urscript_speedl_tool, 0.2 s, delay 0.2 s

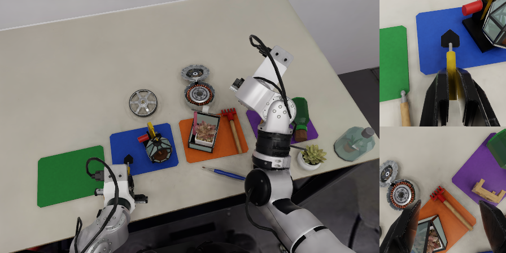R 155 540 389, 22 79 57, 80 18 -56, 70. L -157 658 217, -5 61 79, 100 1 6, 9. Camera 712, 0 88 48, 100 0 0

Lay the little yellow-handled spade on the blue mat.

speedl(in_tool([-0.050, 0.059, 0.072, -0.44, -0.18, 0.30]), a=5) # right
rq_move(40) # right
speedl(in_tool([0.035, 0.027, 0.102, 0.15, -0.04, -0.17]), a=5) # left
rq_move(255) # left
